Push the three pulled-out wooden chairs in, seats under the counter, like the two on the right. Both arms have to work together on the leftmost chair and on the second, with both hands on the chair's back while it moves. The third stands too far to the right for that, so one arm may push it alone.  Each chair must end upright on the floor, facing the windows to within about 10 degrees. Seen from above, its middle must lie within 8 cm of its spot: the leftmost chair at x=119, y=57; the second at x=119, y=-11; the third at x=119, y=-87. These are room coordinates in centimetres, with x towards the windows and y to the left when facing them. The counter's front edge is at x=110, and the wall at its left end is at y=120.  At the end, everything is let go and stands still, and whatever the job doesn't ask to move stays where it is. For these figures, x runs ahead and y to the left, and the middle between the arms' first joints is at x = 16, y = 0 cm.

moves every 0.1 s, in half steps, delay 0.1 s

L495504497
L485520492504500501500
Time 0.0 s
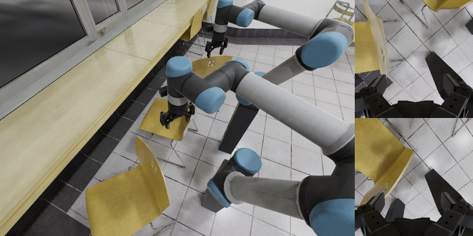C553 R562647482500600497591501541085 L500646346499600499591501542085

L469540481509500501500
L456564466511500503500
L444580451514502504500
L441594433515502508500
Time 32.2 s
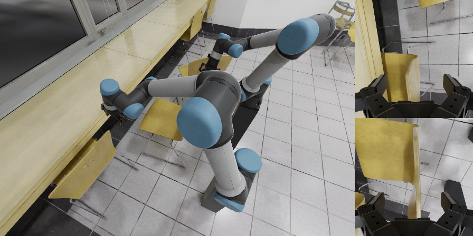C553 R553692479470591471594523475085 L417684386475596515584529454085

L711496634513502494500
L686498615511502496500
L686502588511502494500
L713510575512502492500
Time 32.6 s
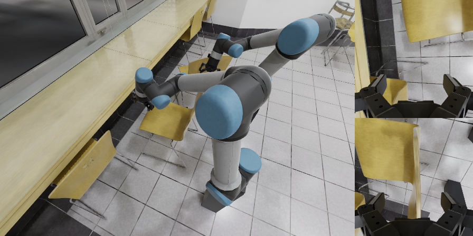C553 R553692479470591471594523475085 L449683406478595522585530456085

L785516577515502489500
L761520542515502487500
L735524511513502488500
L703528492511502488500
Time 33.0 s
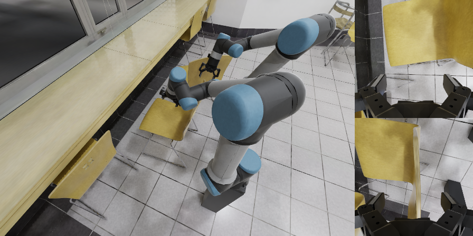C553 R553692479470591471594523475085 L494686416484594530586528458085

L669528477507502489500
L633526474505502490500
L595520476504502492500
L558514486
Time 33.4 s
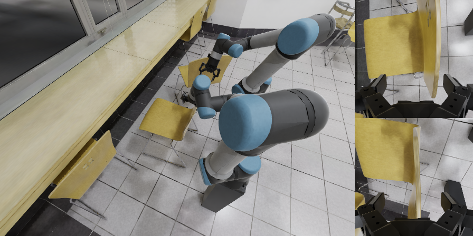C553 R553692479470591471594523475085 L524691412491593534588524458085

L525506494
L508502499
hold
hold
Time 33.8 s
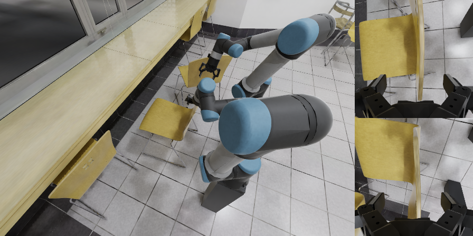C553 R553692479470591471594523475085 L529692411492593535588523458085

hold
R497510497500498500500 L502512506
R492522494 L502522508499500498500
R490530488 L503528510
R493526490499498498500 L502524508
R492526488 L501526508
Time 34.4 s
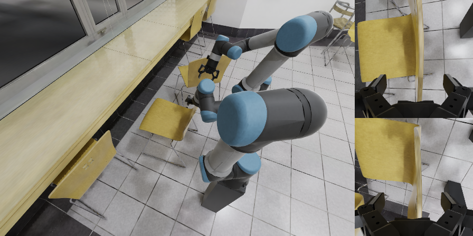C553 R552696478470591471594524476085 L529695412493593535588523458085

R492528488 L501528508501500497500
R489530487 L501534510
R493524490 L501528508
R492524488500498500460 L499528509498500501460
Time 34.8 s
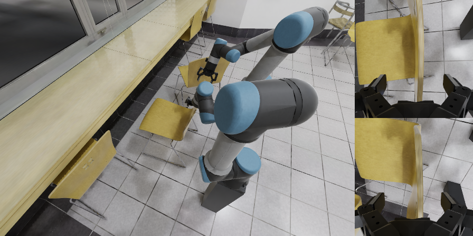C553 R550700477471591471595523477085 L529700414494593536588522459085

R494526487500498500460 L499528509498500501460
R493528485500498500460 L497534511500500500460
R494524487500500500475 L499528511500500500475
R497514490500500500471 L500516506500500500470
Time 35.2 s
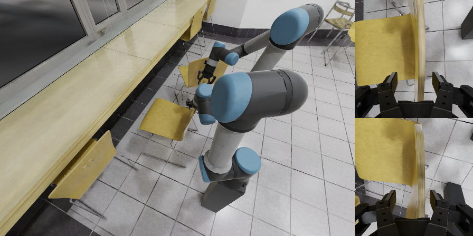C553 R549705476471591471595523478047 L529705416493593536588522459048

R500506494500500500480 L500506500500500500480
R503502495498500501481 L500500500500500500481
R504500494498500501493 L500502500500500500492
R502502493
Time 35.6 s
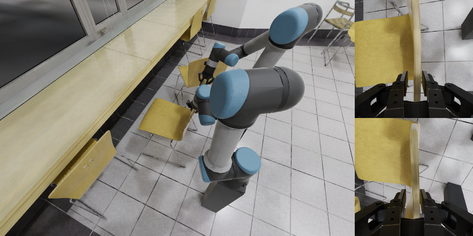C553 R549706475471591471595523478023 L529706416493593536588522459023

R503500495
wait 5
R494500502 L494500502
R490500503 L489500504
R482500504496502501500 L479500507498500501500
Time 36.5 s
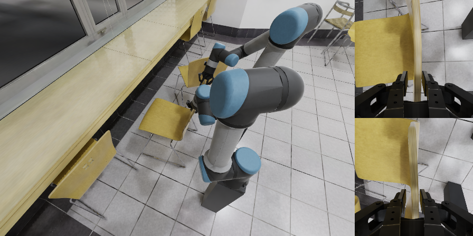C553 R549706475471591471595523478023 L528706416493593536588522459023

R477498505 L471500509496500501500
R471498507494502502500 L465498509
R471498509 L465498509497500503500
R471498509494500502500 L465498509
